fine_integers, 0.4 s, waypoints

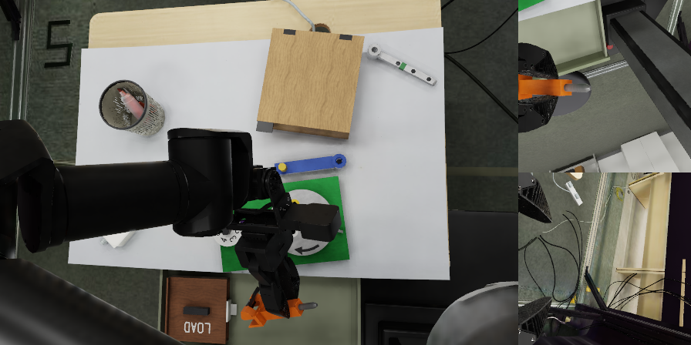R 486 -335 195, 79 22 -57, 27 -96 0, 92. L -7 284 140, -80 -22 -56, -61 33 72, 20. Camera 147 216 865, 10 17 -98, 3 -99 -17
48601,-33515,19520,-26501,-3643,-13866,9240,-659,28422,14033,13699,-17282,-4508,1990

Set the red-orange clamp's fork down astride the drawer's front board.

48600,-33516,19520,-26502,-3643,-13866,9240,-4547,28042,13127,10303,-18424,-3450,684
